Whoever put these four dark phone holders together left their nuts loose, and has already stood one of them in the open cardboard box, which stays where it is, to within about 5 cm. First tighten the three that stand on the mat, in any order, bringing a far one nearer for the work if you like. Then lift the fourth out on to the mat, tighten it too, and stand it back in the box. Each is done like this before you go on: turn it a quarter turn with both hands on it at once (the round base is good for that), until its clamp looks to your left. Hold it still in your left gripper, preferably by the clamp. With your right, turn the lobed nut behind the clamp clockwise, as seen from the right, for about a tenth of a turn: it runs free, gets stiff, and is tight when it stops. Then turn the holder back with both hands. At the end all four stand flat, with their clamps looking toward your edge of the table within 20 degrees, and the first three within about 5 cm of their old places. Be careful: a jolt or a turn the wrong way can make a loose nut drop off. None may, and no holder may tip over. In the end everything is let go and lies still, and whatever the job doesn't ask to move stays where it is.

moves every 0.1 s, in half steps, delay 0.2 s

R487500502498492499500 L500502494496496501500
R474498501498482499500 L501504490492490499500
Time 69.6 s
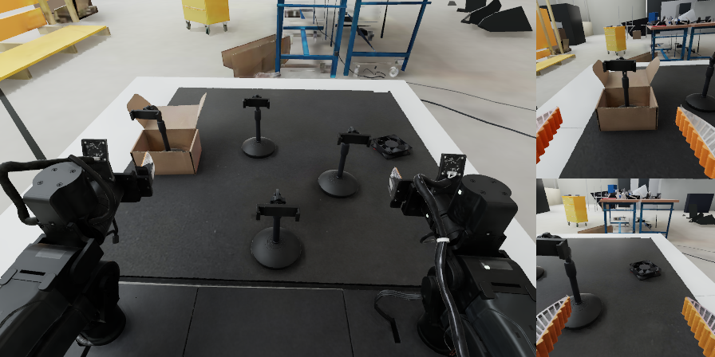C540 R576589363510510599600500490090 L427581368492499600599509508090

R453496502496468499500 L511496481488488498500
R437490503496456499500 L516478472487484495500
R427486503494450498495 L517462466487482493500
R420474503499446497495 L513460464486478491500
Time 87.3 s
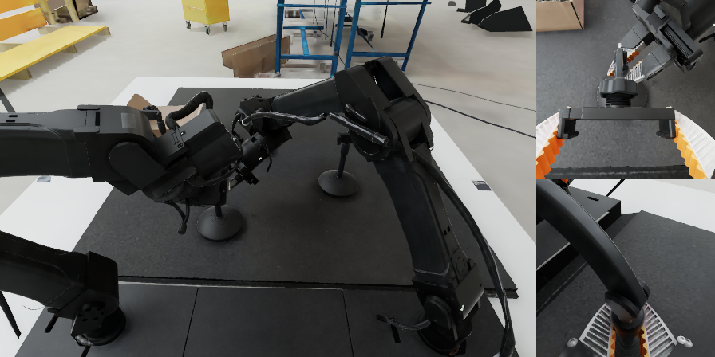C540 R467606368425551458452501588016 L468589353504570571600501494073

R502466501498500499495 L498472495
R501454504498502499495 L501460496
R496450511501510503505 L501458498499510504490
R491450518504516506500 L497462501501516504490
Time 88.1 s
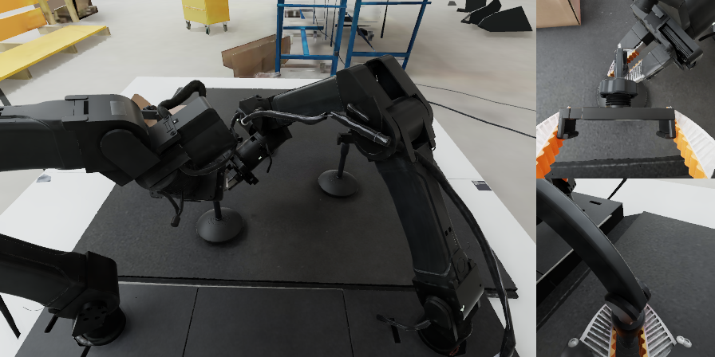C540 R467605366424550458455507589016 L468587353508574567599499489073

R491452543514556507500 L491474507511560504490
R491452548516558508500 L492474510513562505490
R493450549516560508500 L493472513516562504490
R497450550516562508500 L495472513516564502490
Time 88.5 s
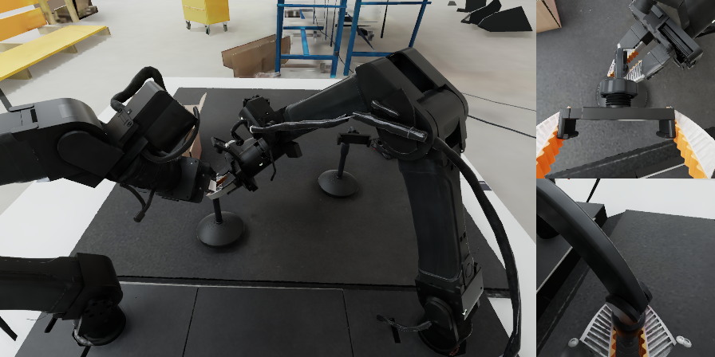C540 R467605365419552473473509596016 L464587352524575561595496468073

R499450551518564509500 L495472515516564502490
R501452551518564509500 L495472515518564502490
R503452550518566509500 L496472516519562500490
R505454551519566507500 L496468518522562499490
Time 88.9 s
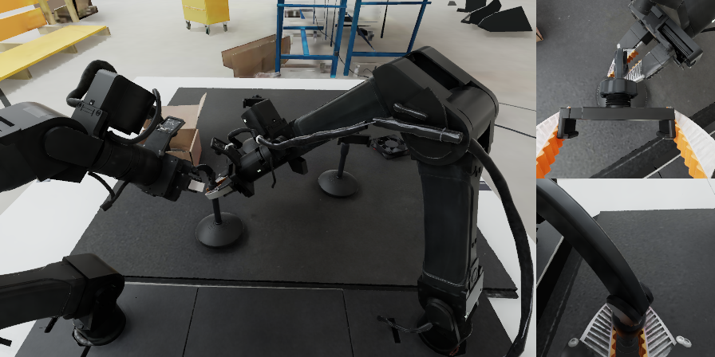C540 R466605366416554492496510599016 L460586354539575553584494447073

R507454551519566507500 L497468520521562501490
R510454550518568509500 L494466521521560501490
R513454547518568509500 L494464521518560502490
R514454543518568509500 L494464521519560500490
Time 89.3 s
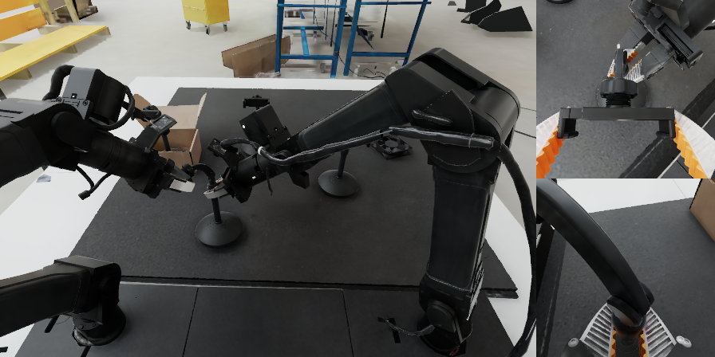C540 R466606367418557512520507598016 L457587357552574544570494428073

R517454542518570509500 L496466522519560500490
R519454541519570507500 L496466522517560500490
R520456539519570507500 L496466522515562499490
R521456535519570507500 L496468522514562497490
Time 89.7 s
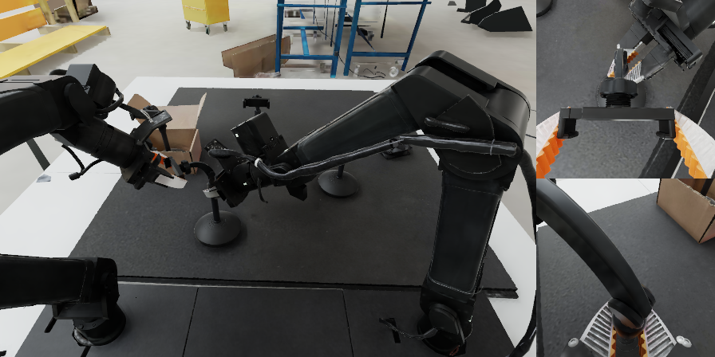C540 R466606369426558533545506589016 L455587361561574530549494413073

R523456531520570505500 L498468523514562497490
R524458528520570505500 L498468523512560496490
R522458527520564503500 L498466523512554496490
R517456525518558502500 L498468525510550495490
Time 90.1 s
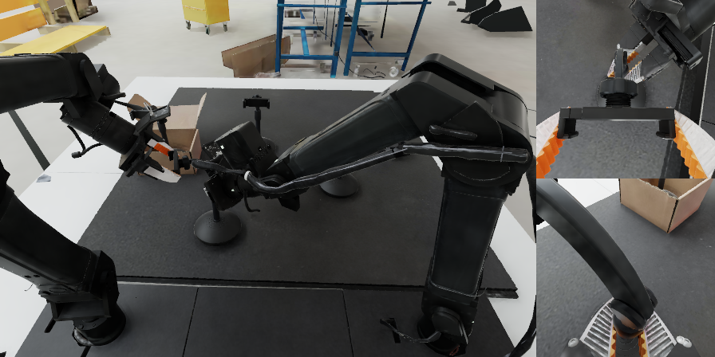C540 R467606370439558554568504573016 L454587365567573511522495403073

R511460523518548502500 L496470522510538495490
R506462519516538504500 L497474520508528496490
R503470514516524504500 L497482514508516496490
R502474513515516505500 L498488512507508498490
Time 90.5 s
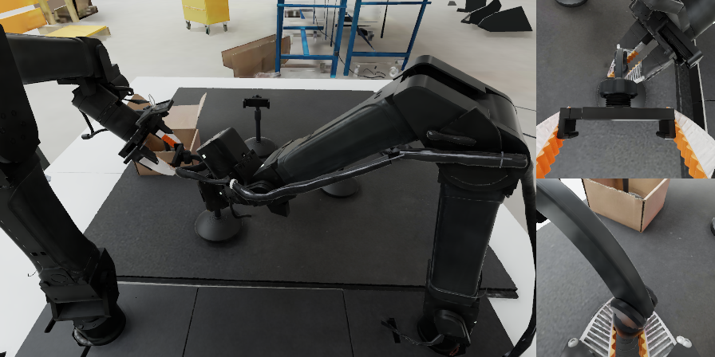C540 R468604371454557568583502556016 L454586369569572496499496400073

R500482513515512505500 L497496509505504498490
R500488513515510505500 L497500509
R500490513515510505500 L499504510
R502492511513510505500 L499506508
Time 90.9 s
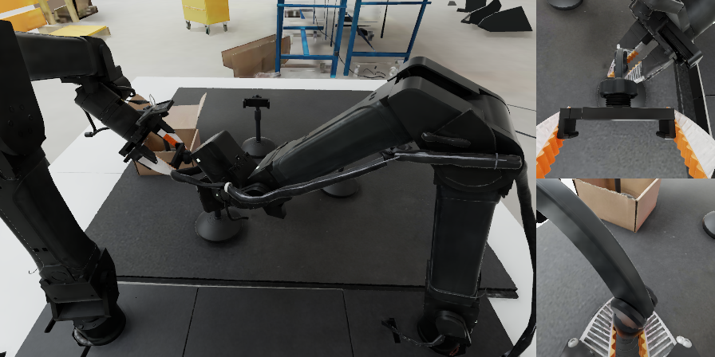C540 R468605371457557570585501552016 L454587370569572494494497400073

R505494510513510505500 L500508506
R505492510513508505500 L500504506
R505494510513508505500 L501506504
R506498508511508504500 L501508504
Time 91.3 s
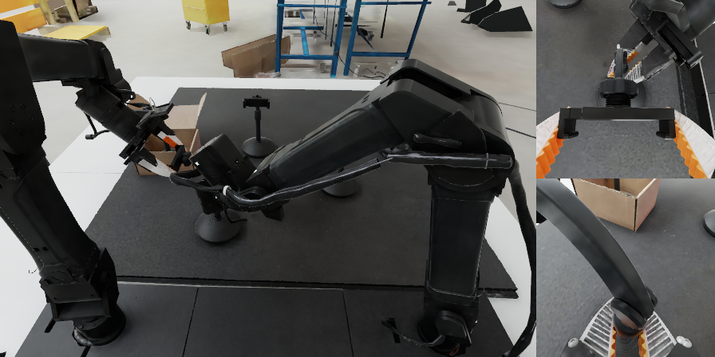C540 R468606371458557571586500551016 L453588370570572494494498400073

R506498508511508504500 L501508504
R504496508511508506500 L501506504
R504496508511508506500 L499504504
R504496508509508505500 L499504504
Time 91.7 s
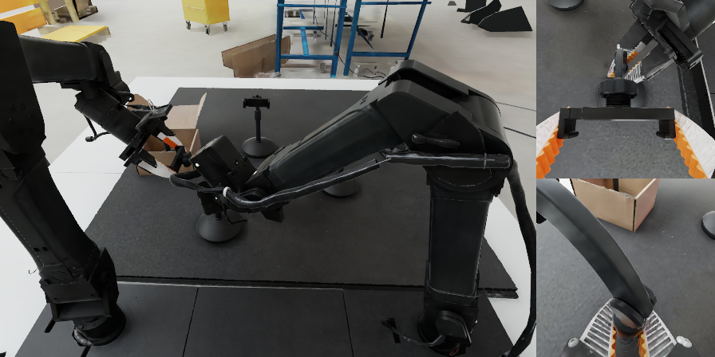C540 R468606372458556572586499551016 L453589370571571495493499400073

R504496508509506505500 L499504504
R504496508509506505500 L499504504
R504496508509506505500 L499504504
R502496505508506503500 L499504504
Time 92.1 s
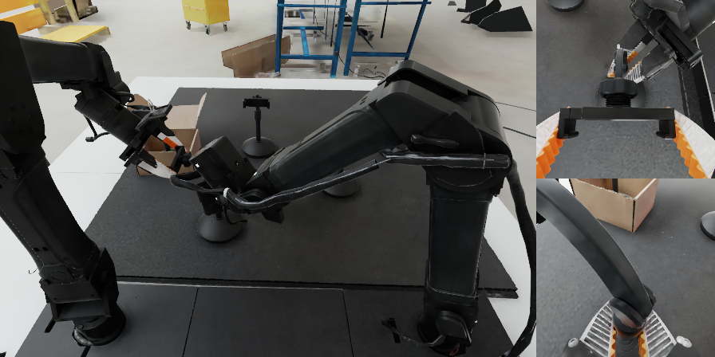C540 R468606372458555572586499551016 L453589370571571495493500400073

R502496505506506502500 L499504504
R502496505506504502500 L499504504
R502496505504504501514 L499504504
R502496505 L499504504
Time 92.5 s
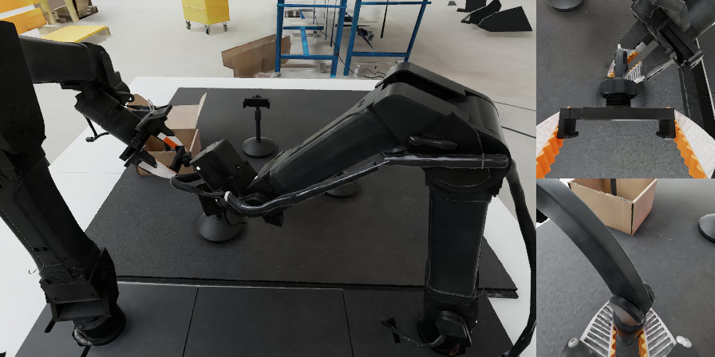C540 R468606372458553574587499550016 L453589370571570495493500400073

R504494506 L499504504
R506488508503504503490 L497504503
R506486508501502503490 L497504501
R504488506501502503494 L497502501
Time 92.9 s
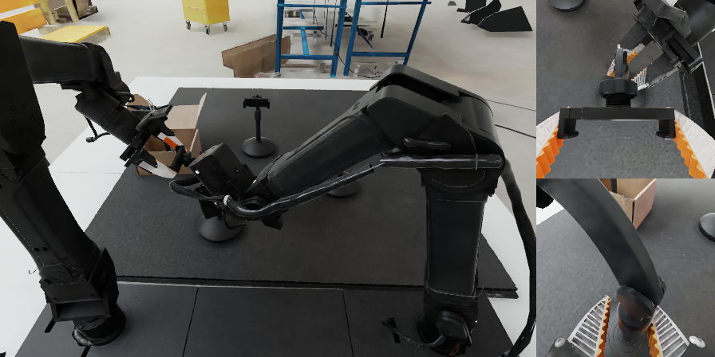C540 R468608372459553574587498550027 L453589371571570495494500400073

R502488505
R501490503
R501490503
R500490500501500503534
R498490499501498503534
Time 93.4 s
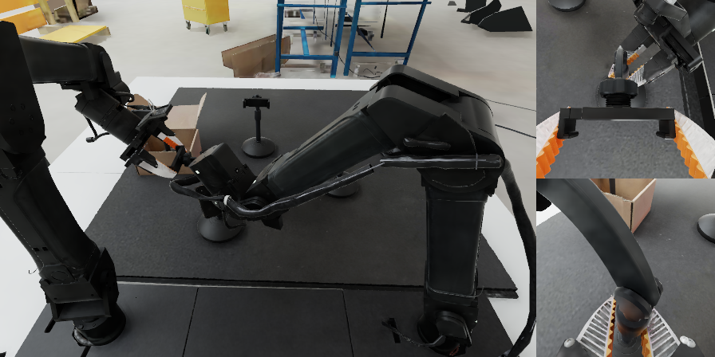C540 R468607372459552575587498549019 L453589371571570495494500400073

R497486497502490501520
R496482492503480499500
R496476488503466497500
R493472485504454495500
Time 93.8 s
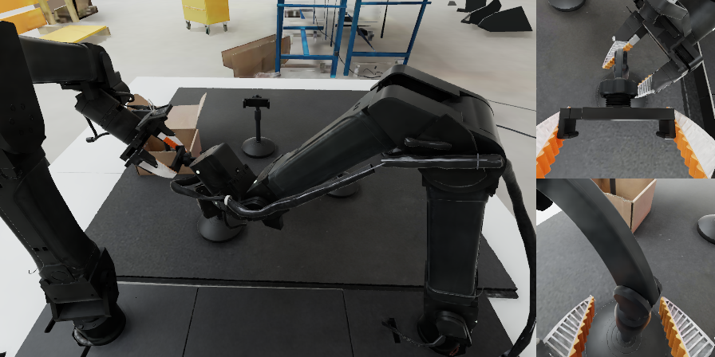C540 R468607372458552574586497550054 L453589371571570496494500400073

R492468482504446495500
R491468478504440495500
R490468475506436496500
R489470471506434494500
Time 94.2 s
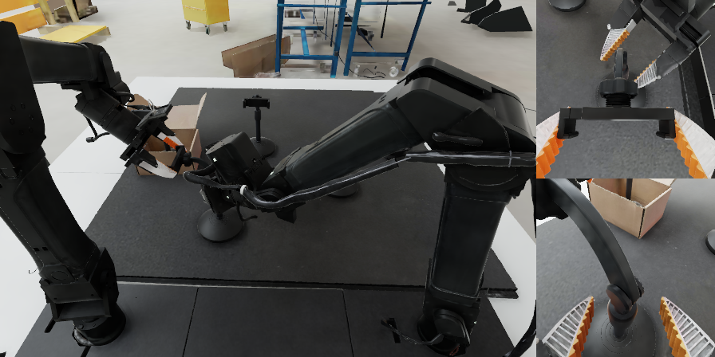C540 R470603371448553567577493564054 L453589371571570496494500400073

R484468469506434496505
R482468468506432496505
R482466468506432496500
R477462469508432496500
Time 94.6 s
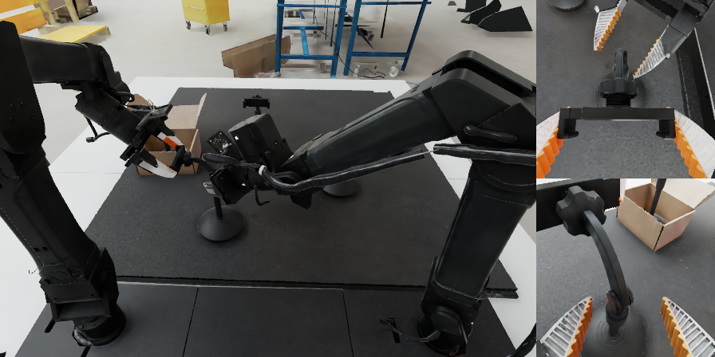C540 R471598371433551554558489581057 L453589371571570496494499400073

R470446472508432501500
R464430476509432505500
R465430479508436507500
R469442478507442505500
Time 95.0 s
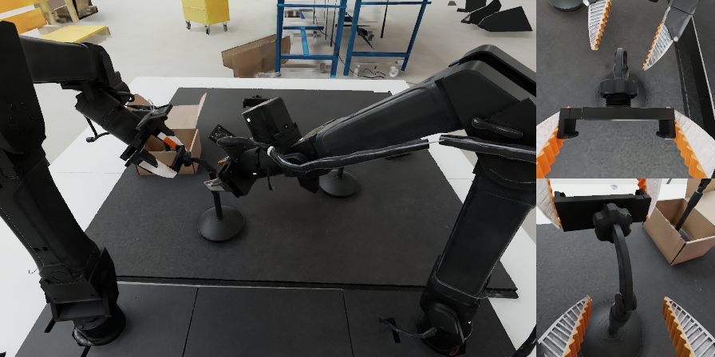C540 R470593370422551537534485593058 L453589371571570496494499400073

R474464478503452503500
R478484484498464499500
R484504486494474498500
R486514486491482497500
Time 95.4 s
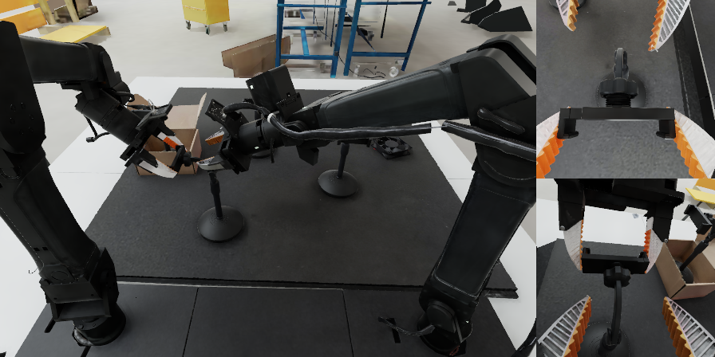C540 R467581371414545523514478596058 L453589371571570496494499400073

R490516486491486497500
R489514490490488499500
R488512492492488499500
R488512492492490499500
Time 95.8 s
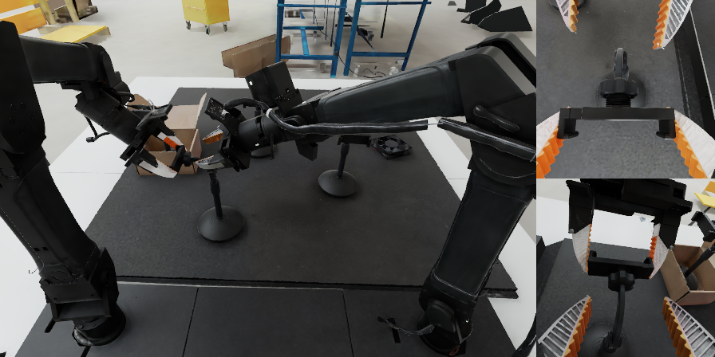C540 R466581370413545519509477597058 L453589371571570496494499400073

R492510493492492497500
R496504494494494498500
hold
hold
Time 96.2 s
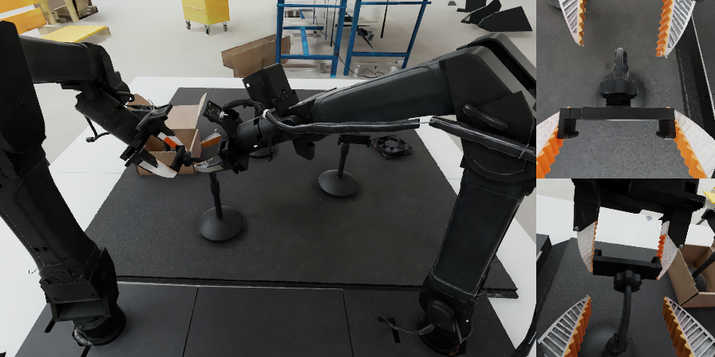C540 R465583370412546514506480598058 L453589371571570496494499400073

hold
hold
hold
hold
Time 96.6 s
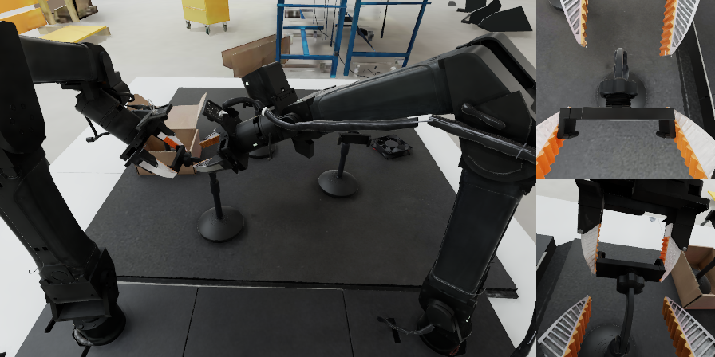C540 R465582369412546513504481598058 L453589371571570496494499400073

hold
R490506505
R480510508 L500500500
R469514508
R468512508
R470502506505504504500
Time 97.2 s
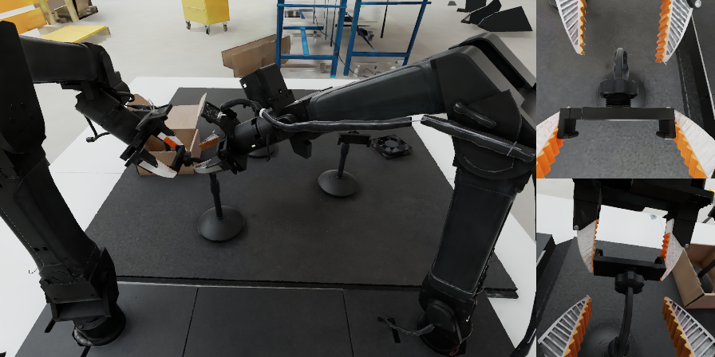C540 R464584370413548512504482598058 L453589371571570496494499400073

R470496506506504506500
R471492509506506506500
R474490512506506506500
R480488510504506506473
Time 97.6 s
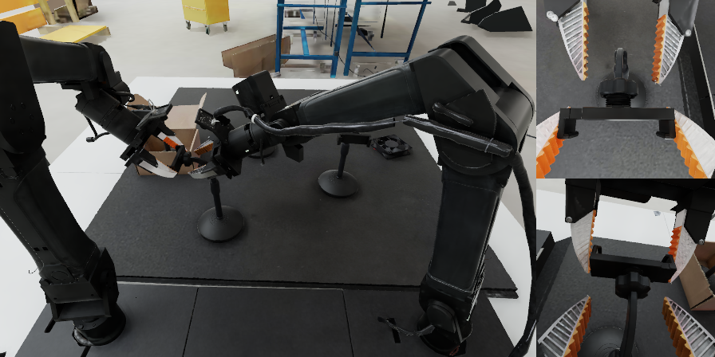C540 R461588370413549511502483599058 L453589371571570496494499400073

R485486507504506506473
R487486508505506504486
R487486506505506504500
R487488506505506504500
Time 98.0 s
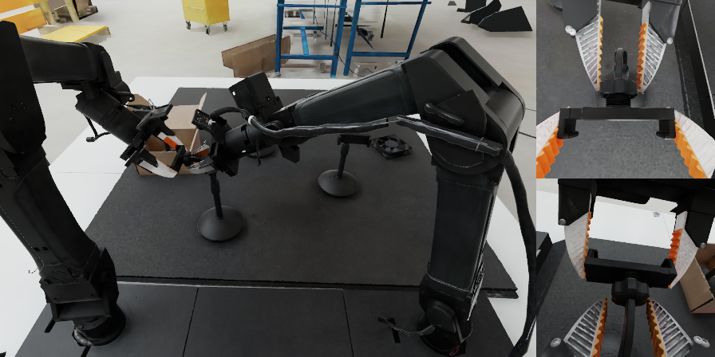C540 R459588371413548511503483598032 L453589371571570495494499400073

R490492503503504503500
R494494504503504503494
R499498504501502503494
hold
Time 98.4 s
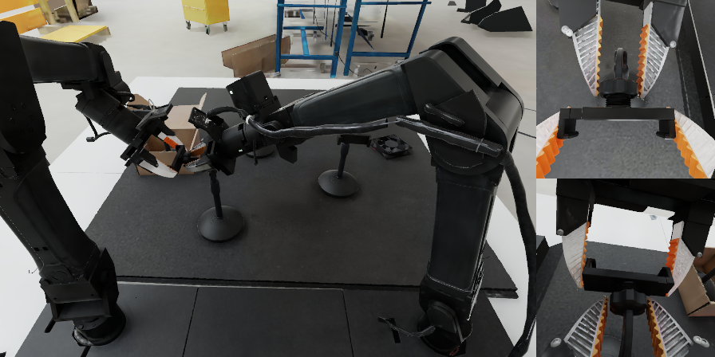C540 R458587371413547513504481598031 L453589371571570495494499400073

hold
hold
hold
R501500503502500501486
R501500503502500501486
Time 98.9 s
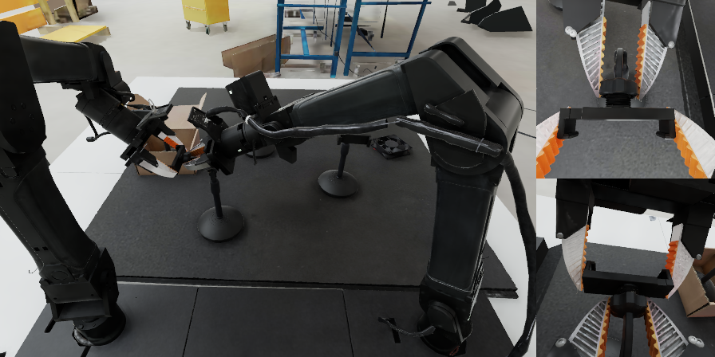C540 R458587371412546513505481598028 L453589371571570496494499400073

R501500503502500501488
R501500503500500500488
R501500503500500500488
R499500502493500502490
R500500500485500501490
R499500497470500502490
R499500497457500502490
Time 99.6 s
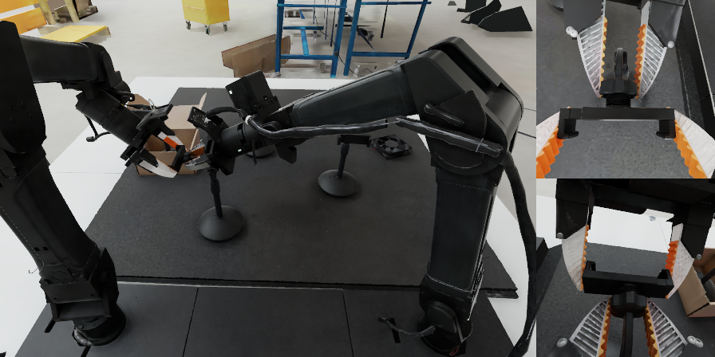C540 R457587371412546513505482598027 L453589371571570496494500400073

R497500497448498503490
R499500496444498501490
R500500494441500500490
R500500494441500500490 L501500496
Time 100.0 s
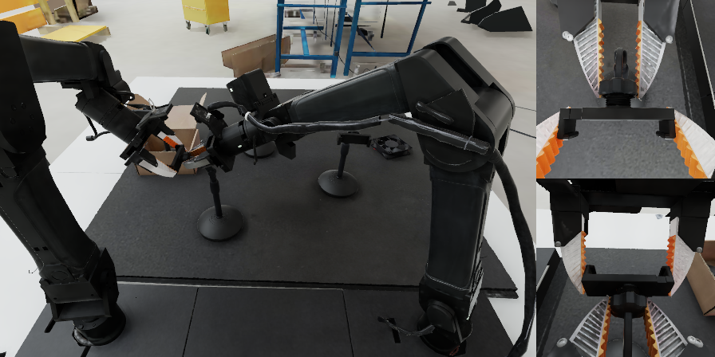C540 R457587371411546505505498600027 L453589371570571496494500400073

R501498492439500499490 L504500495
R503498491438500501490 L504498495
R505498487441500500490 L504500495
R505498485443500499490 L505500493
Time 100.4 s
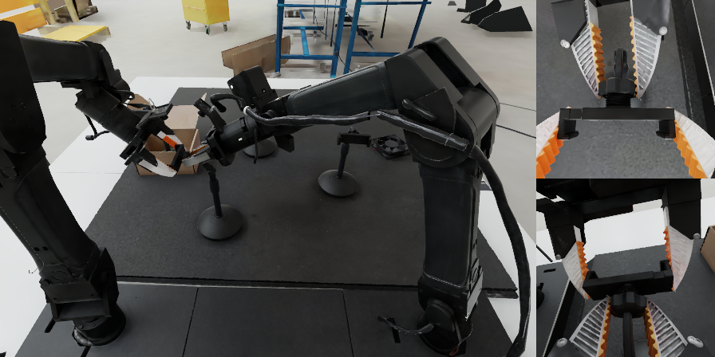C540 R457587371411544495505522597027 L453589372570572496495500400073

R506498483448498498490 L505500493
R509496482448498498490 L505500493
R509498482450498497490 L505500493
R509496480452498498490 L505500493
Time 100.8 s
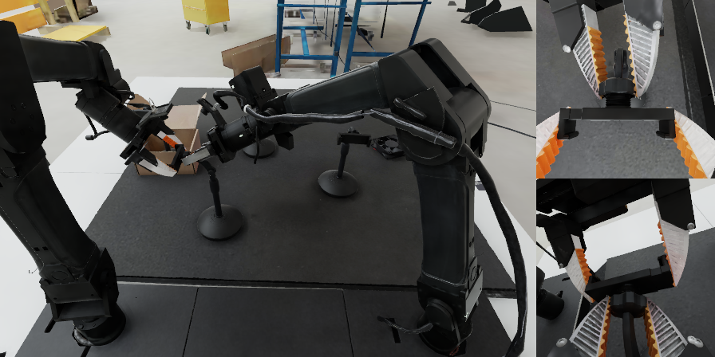C540 R457587371410542488506538592027 L453589372570572496495500400073

R509496480458498498490 L503500492
R509496480461498497490 L503500492
R509498480465496496490 L505500493
R509496480467496497490 L505500493
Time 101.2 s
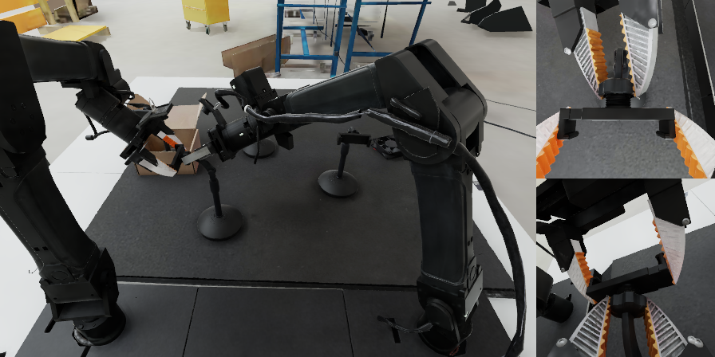C540 R457586371409540486506545589027 L453589372570572496495500400073

R509496480467496497490 L505500493
R509498480470496496490 L503500492
R509498480472496496490 L503500492
R509498480476496496490 L505500493
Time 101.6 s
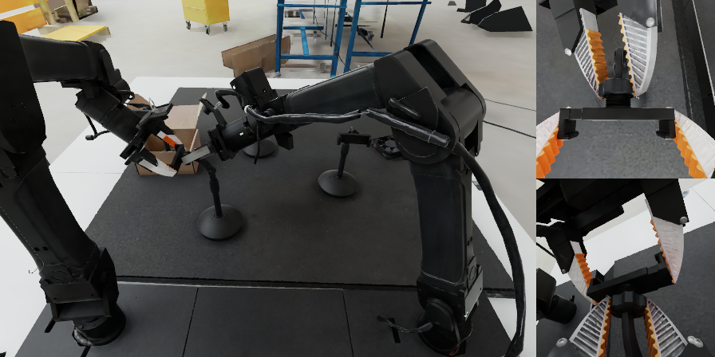C540 R457586371409539485506548587027 L453589372570572496495500400073

R509498482480496495490 L505500493
R509498482484496496490 L502500494
R505500485490496499490 L501500496
R504500489494496500490
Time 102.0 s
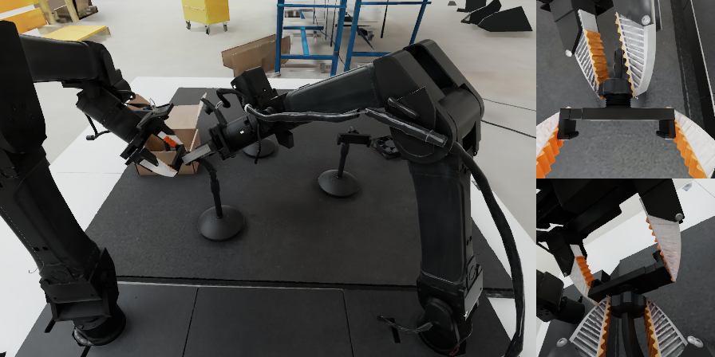C540 R457586371410539482507555583027 L453589371570571496495499400073

R501498490
R503498492
R502498494500498500528
R501498496502498501528
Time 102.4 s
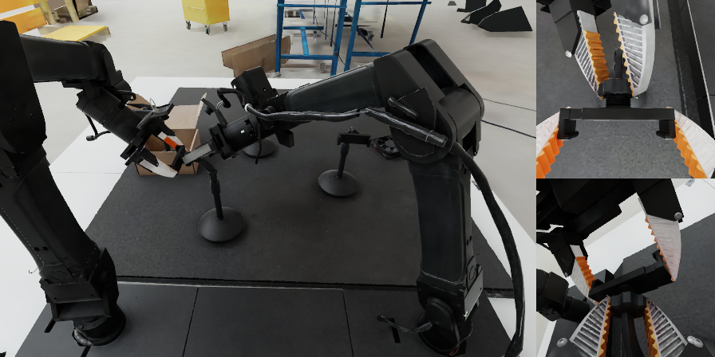C540 R458586370410538480506557582027 L454589371570571494495497400073

R505502504513506498520 L499500504
R505504521529516496500
R518508528537530492500
R531508532545540486500
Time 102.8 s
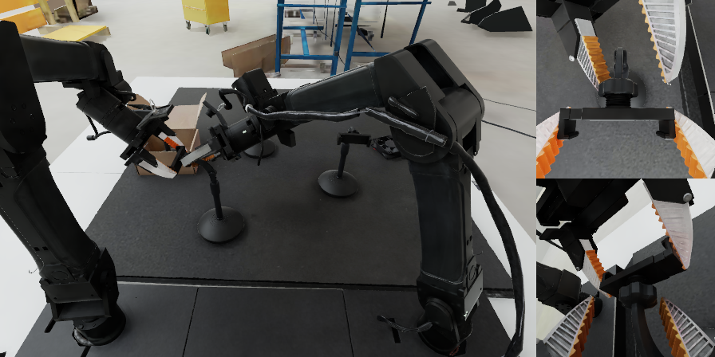C540 R459586367411537475505565576054 L454589370570571494492499400073

R539504539552550485505
R536498547557554484505
R533506546557556484500
R527510548559558485500
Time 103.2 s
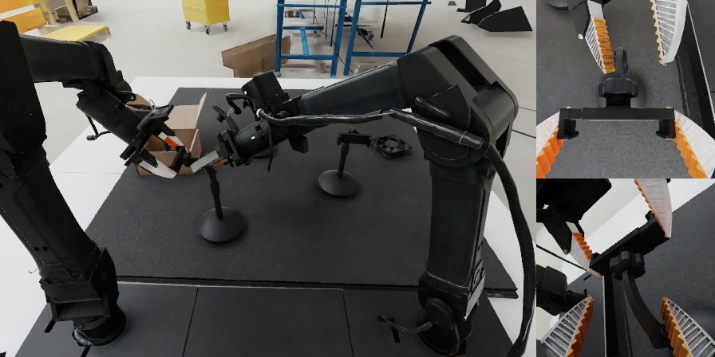C540 R465589366412545489520559578057 L454589370570571494492499400073

R522518546557562484500
R519518549558564487500
R516512550557564489500
R519506554559566489500
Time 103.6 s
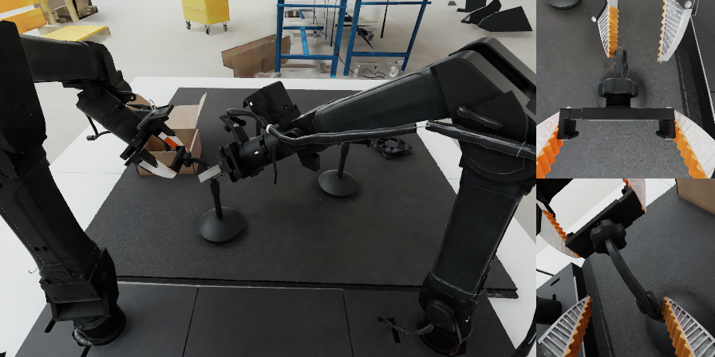C540 R469594365417555512541545580058 L454589370570571494492499400073

R518500555557566489500
R520498556557568489500
R517496559554566485500
R519502560550564484500
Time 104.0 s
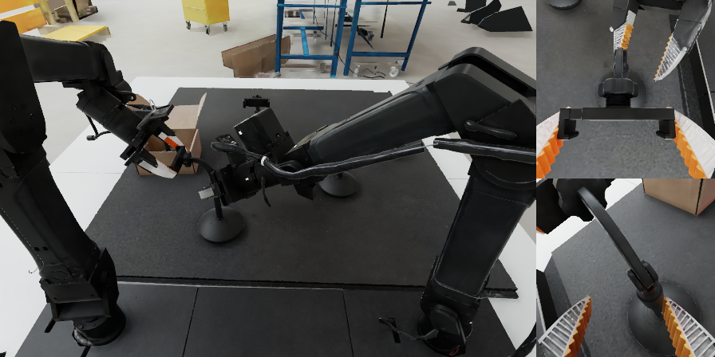C540 R469602364427559535560529575058 L454589370570571494492499400073

R521506559541554485500
R518502557539548486493
R512488555538542490493
R503480550537538492500
